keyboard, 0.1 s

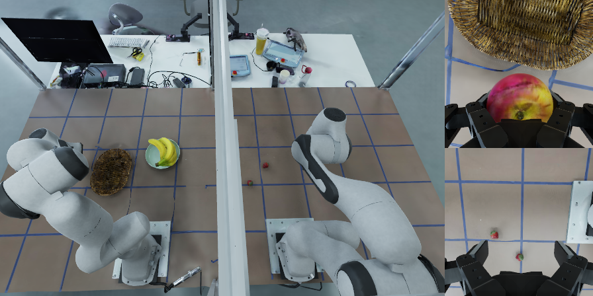R 375 924 439, 1 100 -1, 4 -1 -100, 85. L -720 1126 477, -3 100 1, 22 1 -97, 64. Camera 1244, 2 88 47, 100 -2 0

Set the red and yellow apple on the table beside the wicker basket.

L> a6 f13 x39
